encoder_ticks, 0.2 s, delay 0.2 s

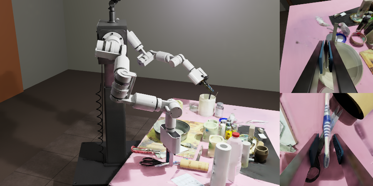R joints -101 14 85 -94 75 75 -12, 281 -639 18, 0 0 -100, 29 -96 0, 27. L joints -128 -104 146 -57 -6 41 -22, 664 -7 171, 61 -49 -62, -63 -78 0, 7. Torso joints 154. Base. Camera 43 -2029 905, 6 94 -34, 100 -6 0
898,2210,3017,980,2897,2901,1911,27,588,863,3704,1397,1976,2520,1795,7,154,0,0,2048

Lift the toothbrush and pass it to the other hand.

904,2216,3016,984,2893,2906,1905,26,589,863,3704,1401,1977,2516,1795,0,154,0,0,2047
